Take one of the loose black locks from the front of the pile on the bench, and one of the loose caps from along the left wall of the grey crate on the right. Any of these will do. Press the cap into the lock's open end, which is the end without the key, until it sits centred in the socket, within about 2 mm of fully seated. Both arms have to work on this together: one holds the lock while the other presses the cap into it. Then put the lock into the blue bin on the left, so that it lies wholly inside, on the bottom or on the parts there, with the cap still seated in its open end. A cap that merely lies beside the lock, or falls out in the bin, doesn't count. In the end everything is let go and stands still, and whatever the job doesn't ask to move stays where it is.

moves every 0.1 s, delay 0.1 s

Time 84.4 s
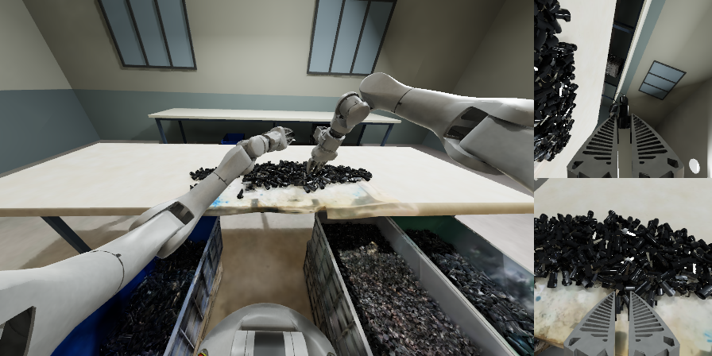C531 R556592412490591540597500523024e597528311 L533555445554505584470408526024e434569308 E500530

B521498517
B521499516
B522499516
B522499516
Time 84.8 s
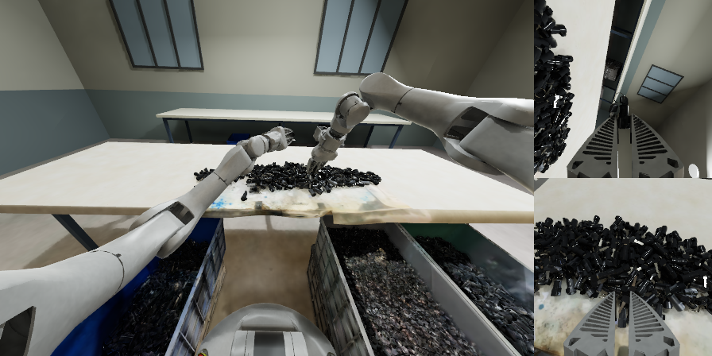C531 R556592417491591541598500522024e596527315 L533554450556505583470408526024e432568315 E500530

B522499517
B522499517
B521499517
B480501500
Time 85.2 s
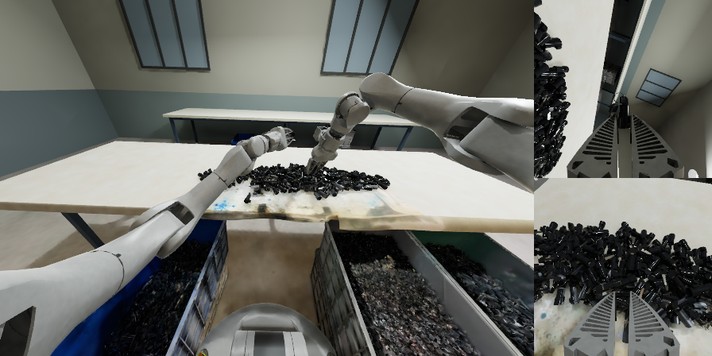C531 R557589416490591540597500524024e599524315 L534551448554505584470408525024e435565311 E500530

B477501497
B474503495
B474506496
B476508497
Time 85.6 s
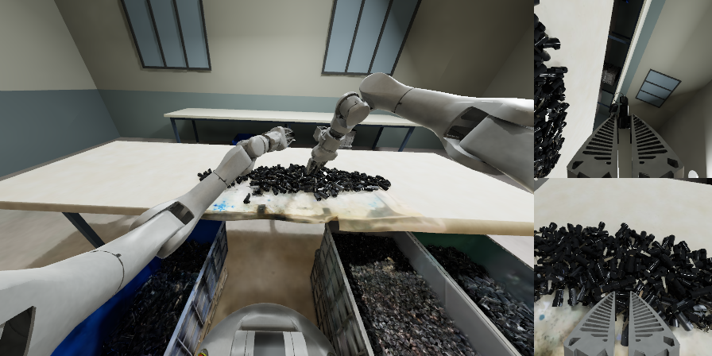C531 R558589413490591540597500524024e599524312 L535551446554505584470408525024e436565309 E500530

B481508499
B488506500
B494503500
hold
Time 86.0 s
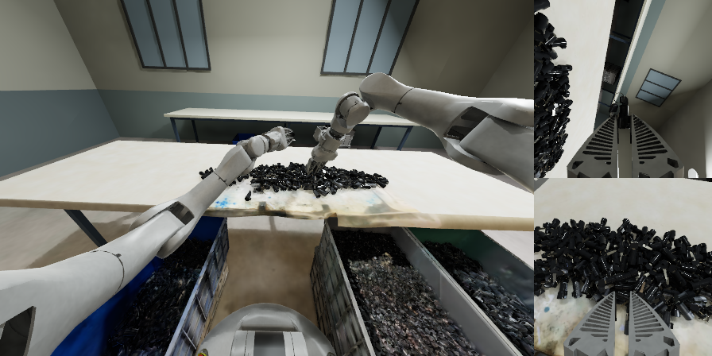C531 R557592416491591541598500522024e596527314 L534554449556505583470408526024e432568314 E500530

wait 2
B495502494
B491502489
B488503485
B485503482
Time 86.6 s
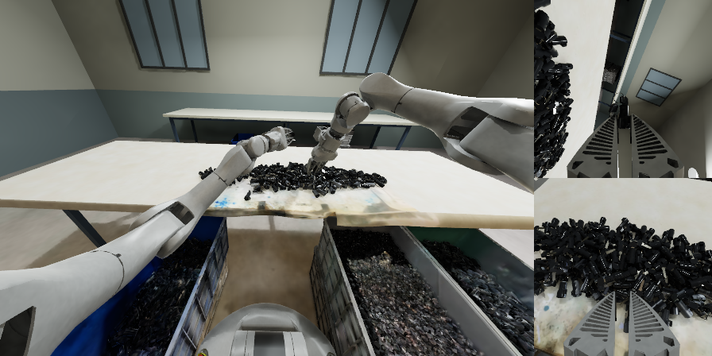C531 R558592415491591541598500521024e596527313 L535554448557505582471408526024e433568314 E500530

B484503481
B484503481
B484503481
B484503481
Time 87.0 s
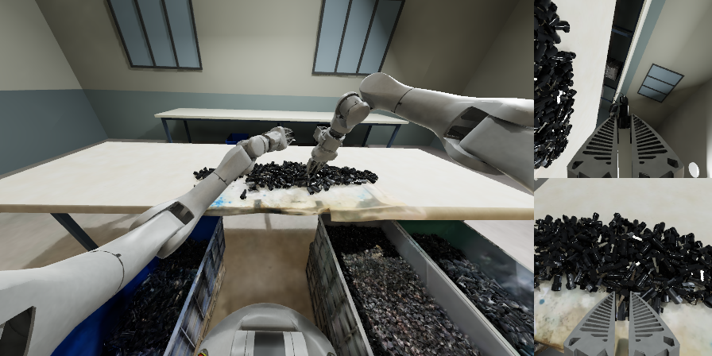C531 R557589413491591541598500522024e596524311 L534551446556505583470408526023e432565311 E500530

B484503481
B484503481
B488503486
B491502492
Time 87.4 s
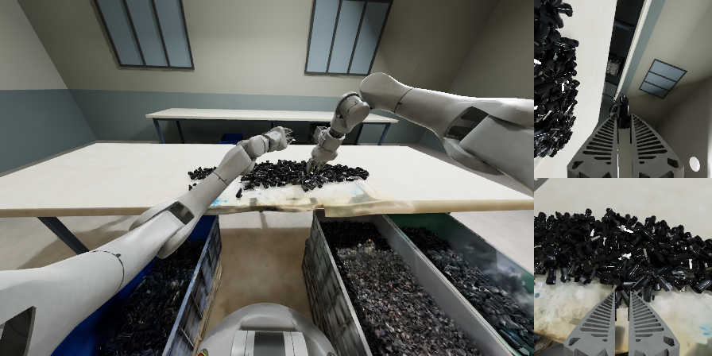C531 R557589414491591541598500522024e596524313 L534551447556505583470408526023e433565313 E500530

B494502496
hold
hold
hold
